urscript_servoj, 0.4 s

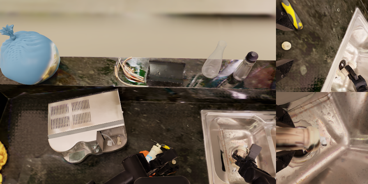R joints -5 -45 22 -62 -74 21 -18, 380 -548 -96, 43 -24 -87, -50 -86 -1, 50. L joints -14 18 -55 -113 17 61 -1, 319 -123 48, 32 -56 -76, -86 -51 1, 65. Camera 45 44 1298, 49 3 -87, 3 -100 -2
servoj([-0.0793, -0.7922, 0.3795, -1.0764, -1.2903, 0.3685, -0.3071]) # right
rq_move(130) # right
servoj([-0.2387, 0.3221, -0.9587, -1.9720, 0.3041, 1.0624, -0.0090]) # left
rq_move(95) # left

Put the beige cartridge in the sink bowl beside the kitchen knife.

servoj([-0.1387, -0.7420, 0.4118, -0.9630, -1.2395, 0.3348, -0.2593]) # right
rq_move(234) # right
servoj([-0.2492, 0.3138, -0.9774, -1.9310, 0.2918, 1.0292, -0.0121]) # left
rq_move(93) # left
